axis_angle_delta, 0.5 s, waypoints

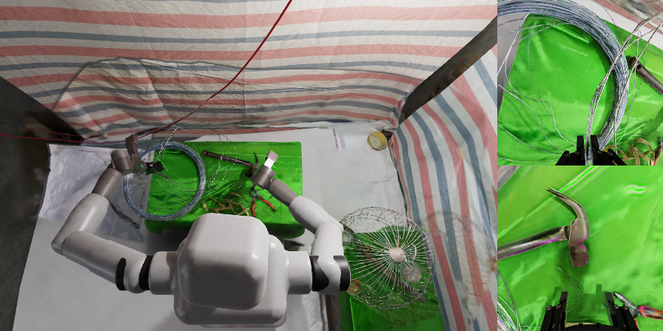R 412 -54 72, 25 20 -95, -53 -79 -30, 46. L 431 363 168, 23 -29 -93, 35 -87 36, 8. Camera 24 -44 1420, 32 0 -95, 0 -100 0

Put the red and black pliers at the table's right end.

right position: -3.6 -0.7 0.0; rotation: -0.30 -0.06 0.95 34.3
left position: 0.0 -0.1 0.0; rotation: 0.31 0.39 0.87 0.8; gripper: 0.0
